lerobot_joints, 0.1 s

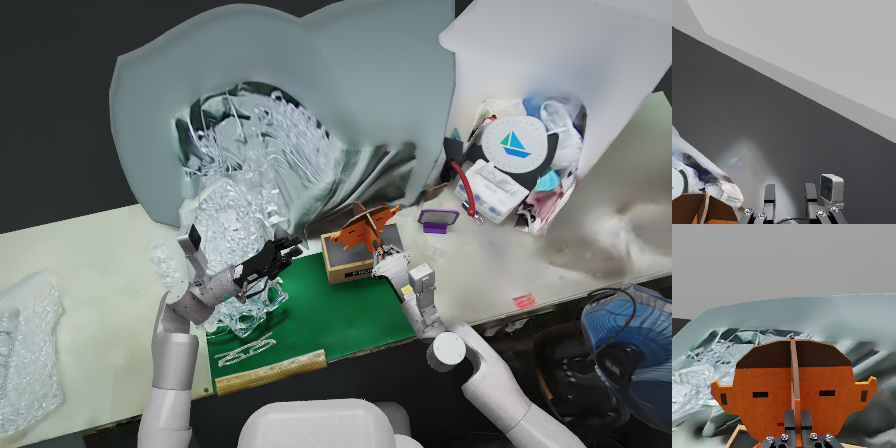R joints -4 43 -31 -119 35 -1 -18, 468 -122 214, 91 40 0, 40 -91 0, 4. L joints -12 20 9 -94 -60 25 -61, 427 49 324, 22 -85 47, -90 0 43, 24. Camera 73 -12 1133, 44 -2 -90, -6 -100 -1
{"right_j1.pos": -3.7, "right_j2.pos": 43.1, "right_j3.pos": -30.8, "right_j4.pos": -118.6, "right_j5.pos": 34.7, "right_j6.pos": -1.1, "right_j7.pos": -17.6, "right_grip.pos": 5, "left_j1.pos": -11.6, "left_j2.pos": 19.7, "left_j3.pos": 9.0, "left_j4.pos": -93.6, "left_j5.pos": -60.4, "left_j6.pos": 25.1, "left_j7.pos": -60.5, "left_grip.pos": 35}

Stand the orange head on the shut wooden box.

{"right_j1.pos": -3.9, "right_j2.pos": 42.8, "right_j3.pos": -31.2, "right_j4.pos": -117.4, "right_j5.pos": 34.3, "right_j6.pos": -2.1, "right_j7.pos": -17.1, "right_grip.pos": 0, "left_j1.pos": -11.6, "left_j2.pos": 19.7, "left_j3.pos": 9.0, "left_j4.pos": -93.6, "left_j5.pos": -60.4, "left_j6.pos": 25.1, "left_j7.pos": -60.5, "left_grip.pos": 35}
